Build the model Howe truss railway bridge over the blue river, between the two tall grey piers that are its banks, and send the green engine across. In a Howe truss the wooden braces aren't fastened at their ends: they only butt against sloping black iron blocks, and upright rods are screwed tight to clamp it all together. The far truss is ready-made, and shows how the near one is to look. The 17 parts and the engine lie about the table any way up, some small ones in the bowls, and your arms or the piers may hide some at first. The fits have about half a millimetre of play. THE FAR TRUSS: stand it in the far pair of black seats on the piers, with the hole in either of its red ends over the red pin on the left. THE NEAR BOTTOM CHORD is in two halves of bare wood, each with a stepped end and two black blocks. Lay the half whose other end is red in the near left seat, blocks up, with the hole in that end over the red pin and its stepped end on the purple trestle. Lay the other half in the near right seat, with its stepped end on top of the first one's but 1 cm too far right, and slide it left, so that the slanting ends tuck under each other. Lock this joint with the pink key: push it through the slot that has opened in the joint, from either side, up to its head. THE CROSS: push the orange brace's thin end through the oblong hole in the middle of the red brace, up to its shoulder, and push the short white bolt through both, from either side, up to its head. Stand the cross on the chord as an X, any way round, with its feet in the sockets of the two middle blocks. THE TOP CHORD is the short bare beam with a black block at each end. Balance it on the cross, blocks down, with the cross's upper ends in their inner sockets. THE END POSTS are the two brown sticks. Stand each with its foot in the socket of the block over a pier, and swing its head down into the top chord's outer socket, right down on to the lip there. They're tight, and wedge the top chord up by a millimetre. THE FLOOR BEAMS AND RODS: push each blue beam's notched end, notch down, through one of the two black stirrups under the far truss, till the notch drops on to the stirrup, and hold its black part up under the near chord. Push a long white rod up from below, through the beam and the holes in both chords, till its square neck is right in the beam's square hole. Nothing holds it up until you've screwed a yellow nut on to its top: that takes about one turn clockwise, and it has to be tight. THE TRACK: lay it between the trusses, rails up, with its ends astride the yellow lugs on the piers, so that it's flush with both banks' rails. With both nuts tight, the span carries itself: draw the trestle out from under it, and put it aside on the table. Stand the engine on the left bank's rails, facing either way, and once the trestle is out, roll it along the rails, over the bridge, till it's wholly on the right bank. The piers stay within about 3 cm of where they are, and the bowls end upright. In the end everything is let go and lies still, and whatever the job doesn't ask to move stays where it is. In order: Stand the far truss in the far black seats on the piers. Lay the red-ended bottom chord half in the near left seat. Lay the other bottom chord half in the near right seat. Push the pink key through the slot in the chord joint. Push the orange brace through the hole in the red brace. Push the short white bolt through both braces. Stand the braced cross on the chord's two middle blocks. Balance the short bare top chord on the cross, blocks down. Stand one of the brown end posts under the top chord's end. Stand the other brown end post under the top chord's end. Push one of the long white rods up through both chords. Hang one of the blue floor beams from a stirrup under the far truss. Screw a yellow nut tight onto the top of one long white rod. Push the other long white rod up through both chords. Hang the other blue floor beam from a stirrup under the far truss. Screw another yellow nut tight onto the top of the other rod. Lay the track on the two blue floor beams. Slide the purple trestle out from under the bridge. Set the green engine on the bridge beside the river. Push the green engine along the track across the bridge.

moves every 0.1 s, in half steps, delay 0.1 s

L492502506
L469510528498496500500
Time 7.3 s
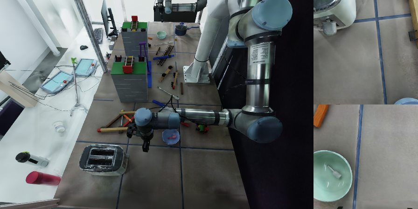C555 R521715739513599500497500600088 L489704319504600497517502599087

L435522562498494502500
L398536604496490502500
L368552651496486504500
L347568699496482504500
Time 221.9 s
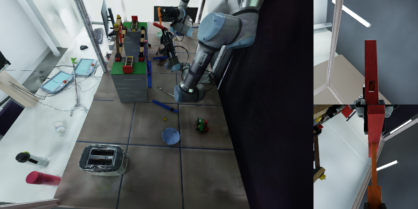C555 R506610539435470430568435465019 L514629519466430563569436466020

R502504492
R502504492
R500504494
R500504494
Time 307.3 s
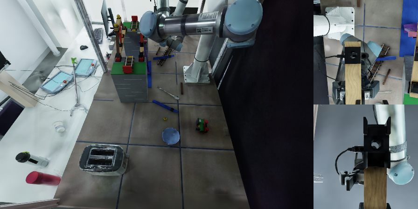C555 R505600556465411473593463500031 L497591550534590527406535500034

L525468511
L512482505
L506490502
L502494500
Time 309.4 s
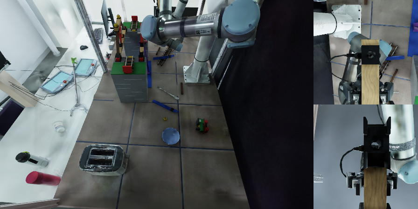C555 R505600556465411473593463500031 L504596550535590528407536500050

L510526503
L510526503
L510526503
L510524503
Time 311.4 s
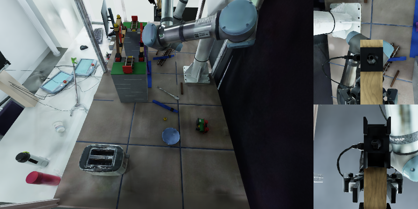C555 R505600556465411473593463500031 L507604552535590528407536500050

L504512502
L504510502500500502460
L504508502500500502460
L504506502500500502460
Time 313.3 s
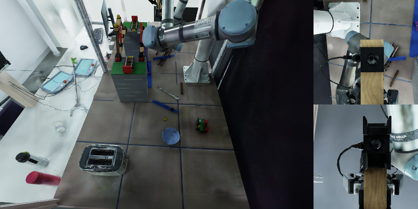C555 R505600556464411473593463500031 L508605552534590528406535501031

R500500500500500500517
R500500500500500500517
R500500500500500500517
hold
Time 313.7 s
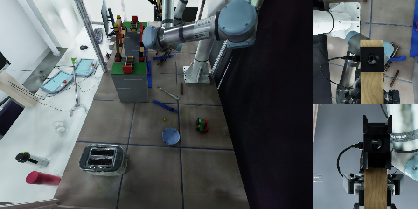C555 R505600556464411473593463500048 L508606552534590528407536500031

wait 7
R502508502
R506514506
R508520506
R510524507
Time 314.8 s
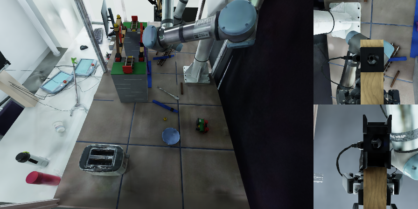C555 R506601557465410473593463500048 L508605552535590528407536500031

R510526507
R508526506
R508524506
R508522506
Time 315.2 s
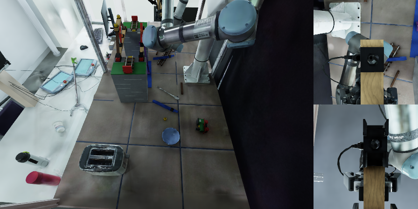C555 R507603558465410473593463500048 L508605552535590528407536500031

R506520506
R506518506
R506516506
R506514506
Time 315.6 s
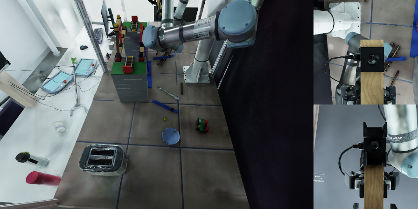C555 R508605558465410473593463500048 L508605552534590528407536500031

R506512504
R506512504
R506510504
R506510504
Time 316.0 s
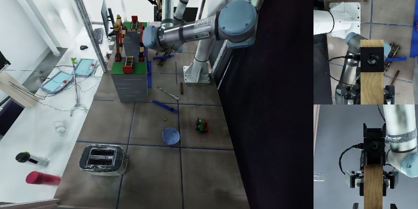C555 R508607559465410473593463500048 L508605552534590528407536500031

R506508504
R506508504
R506508504
R506508506
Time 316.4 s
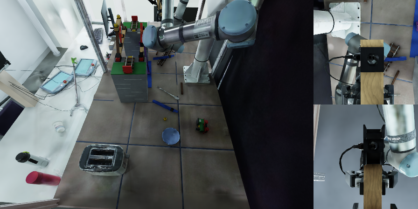C555 R509608559464411473593463500048 L508605552534590528407536500031

R506508506
R506506506
R506506504
R506506504
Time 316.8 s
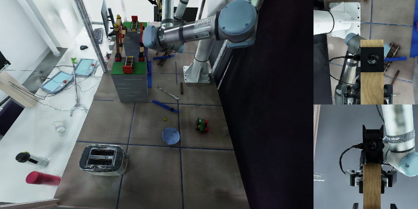C555 R510608560464411473593463500048 L508605552534590528407536500031

R504506504
R504506504
R502504504
R502502502
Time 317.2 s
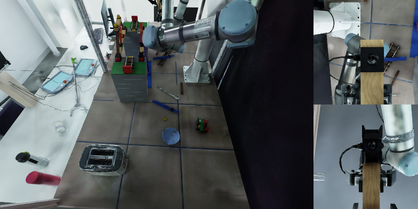C555 R510609560464411473593463500048 L508605552534590528407536500031

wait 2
R492508498498498494500
R466526492493490480500
R431554484486482463500
R396588474477474443500
R370618471466470428500
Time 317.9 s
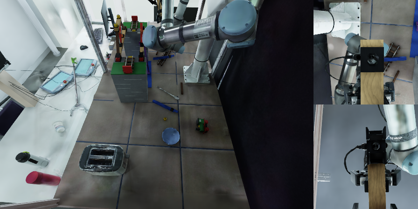C555 R505613559457413474589454506048 L508605552534590528407536500031

R360640472458470420500
R367650477453474418500
R387642484454480428500
R415616489461486444500
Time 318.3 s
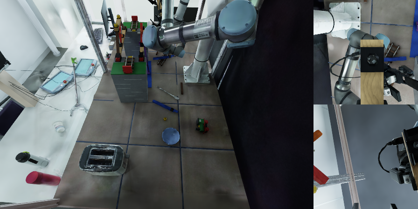C555 R489629556433428481568431525048 L508605552534590528407536500031

R446580493474492463500
R468548496483496479500
R484526497491498488500
R492512498496498494500
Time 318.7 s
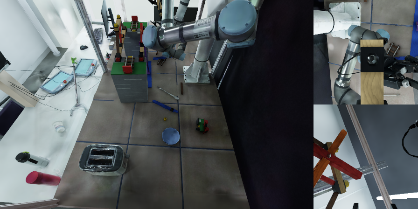C555 R483639555424437486556425535048 L508605552534590528407536500031

R496506498
R498502498
hold
L483510491496502504490
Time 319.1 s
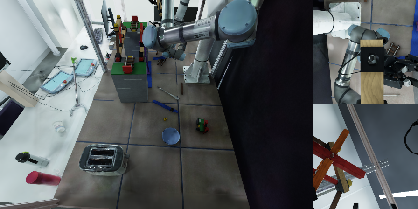C555 R482639555423438486555425537048 L508605552534590528407536500031

L442534467487502517490
L384564432474502533490
L326588397463502548490
L287594372455502559490
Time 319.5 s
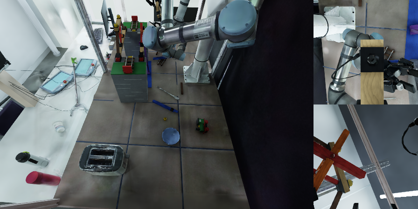C555 R482639555423438486554425537048 L502609549529593523405530500031

L324574394465502548490
L330560395464502546490
L365542415472502536490
L403528439481500525490
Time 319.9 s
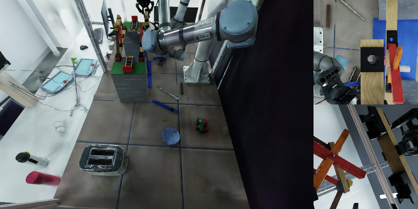C555 R482639555423438486555425536048 L480619536509599508400509498031

L436516459487500517490
L463508476493500510490
L479502487496500504490
L488500493
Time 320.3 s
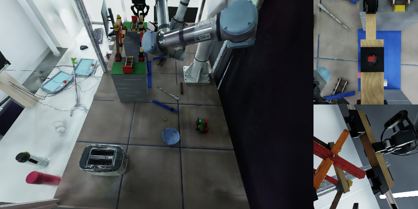C555 R482639555423438486555425536048 L471622530501600501400501498031

L492498494
L494498496
L498498498
hold
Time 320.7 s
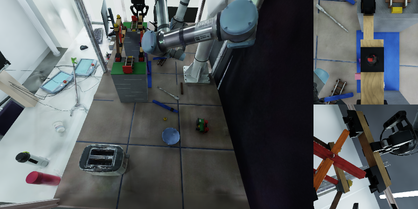C555 R482639555423438486555425536048 L470622530500600500400500498031

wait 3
L502502502498500502490
L502504502494500504490
L502508502494500506490
L504512506496500504490
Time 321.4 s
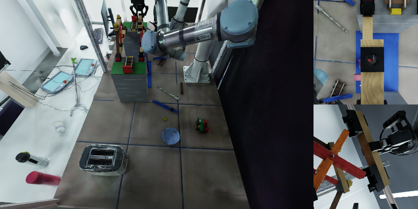C555 R482639555423438486555425536048 L470622529500600499400500497031

L504512506
L504514506
L502514504
L502516502
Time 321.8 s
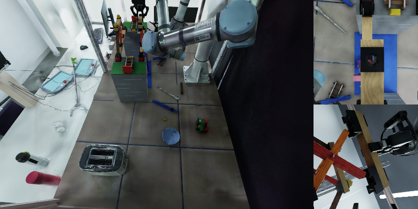C555 R482639555423438486555425536048 L470623530498600498400498497031

L502514502
L502514502
L502514502
L502512502
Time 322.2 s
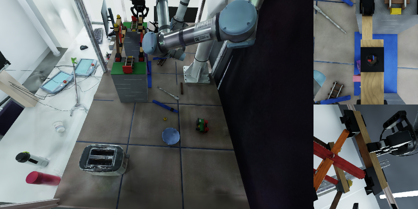C555 R482639555423438486555425536048 L470625530498600498400498497031

L502512502
L502512500
L502510500
L502510500
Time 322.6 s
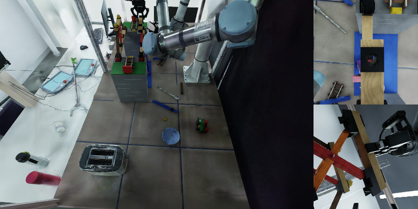C555 R482639555423438486555425536048 L470626530498600498400498497031

L502510502
L502512502
L502512502
L502512502
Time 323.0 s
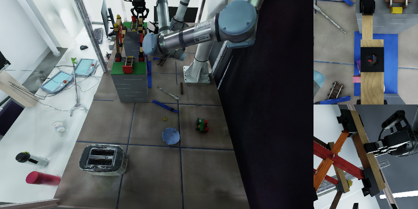C555 R482639555423438486555425536048 L470627530498600498400498497031

L502512502
L500508502
L500506502
L500506502
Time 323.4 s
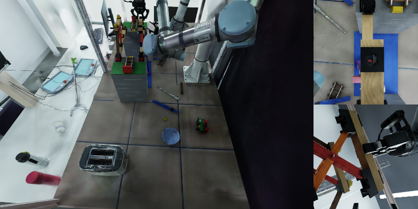C555 R482639555423438486555425536048 L470627530498600498400498497031

L502504500
L502504500
hold
hold
hold
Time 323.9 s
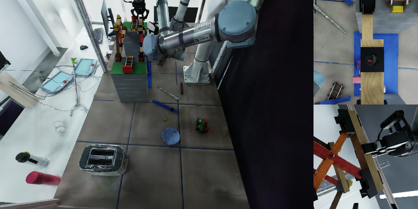C555 R482639555423438486555425536048 L470628530498600498400498497031

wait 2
L500500500500500500514
L500500500500500500513
L500500500500500500513
L500500500500500500513
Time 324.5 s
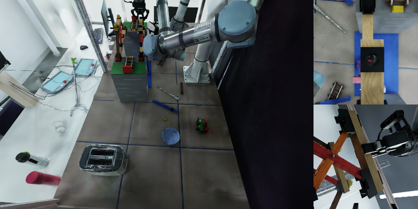C555 R482639555423438486555425536048 L470628530498600498400498498033

L500500500500500500509
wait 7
L500488500
L500476500
L500474500
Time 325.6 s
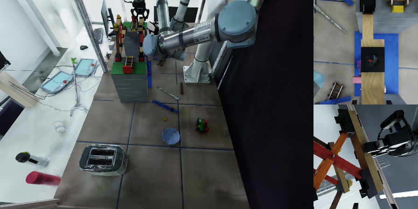C555 R482639555423438486555425536048 L470628530498600498400498498044

L498464502
L498458502
L498454502
L498460502
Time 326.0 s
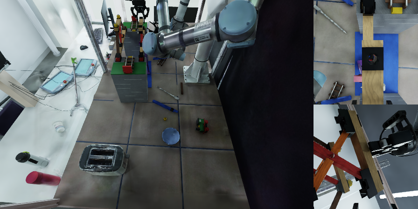C555 R482639555423438486555425536048 L471624530498600498400498498044

L498458500
L500456500
L500452500
L500460500
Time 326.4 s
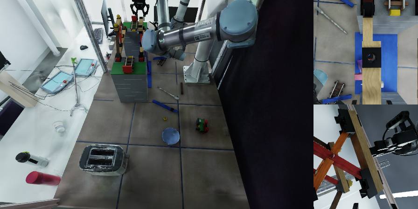C555 R482639555423438486555425536048 L471619530498600498400498498044

L498470500
L498480500
L498488500
L498492502
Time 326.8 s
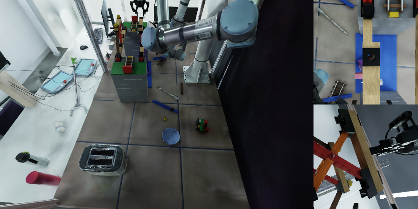C555 R482639555423438486555425536048 L471616530498600498400498498044

L498494502
L498494500
L500496500
hold
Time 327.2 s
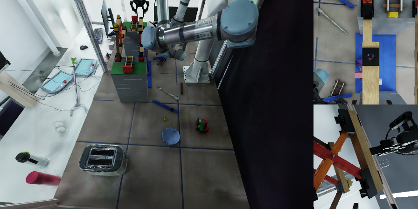C555 R482639555423438486555425536048 L471616530498600498400498498044

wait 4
L500502500500498502500
L502502502500492504500
L504504502502486506500
L506506502504480506500
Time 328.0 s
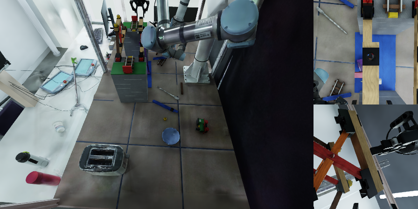C555 R482639555423438486555425536048 L471615530497600498400497496044

L508510504504474508500
L510510503507468510500
L512510503509464510500
L516510505511458511500
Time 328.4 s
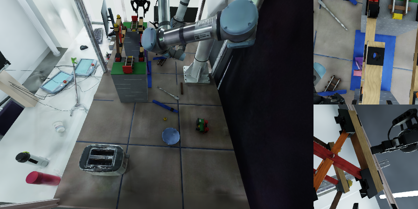C555 R482639555423438486555425536048 L471615530494600500401494486044

L518510505515454511500
L520508505517448513500
L522508505519444513500
L524506505523440513500
